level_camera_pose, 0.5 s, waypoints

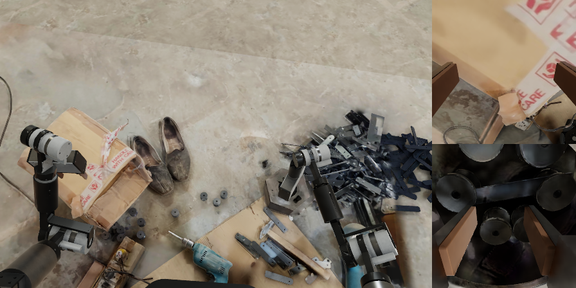R 315 1390 486, 8 100 -5, 52 0 85, 36. L -466 1110 443, 2 100 2, 100 -2 -5, 74. Camera 1445, 1 89 45, 100 -1 0
R579847371508600495552500585036 L383777361502600502600498495074

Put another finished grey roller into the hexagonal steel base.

R578843372508600495552500585036
